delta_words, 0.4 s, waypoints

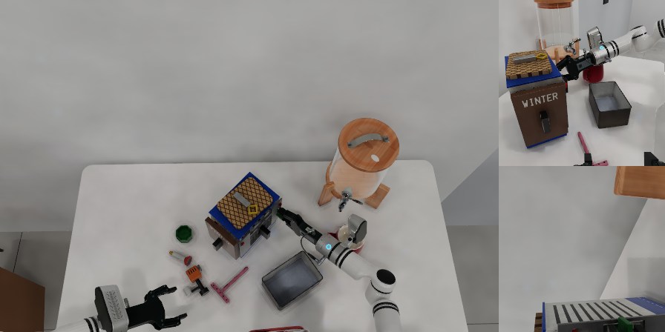R 87 1215 434, -71 26 65, 19 97 -17, 22. L -188 1124 174, 75 56 35, 42 0 -91, 62. Camera 1328, -1 90 44, 100 1 0

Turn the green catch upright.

R right 1 up 1 away 1 tipaway 0 close 14 L right 0
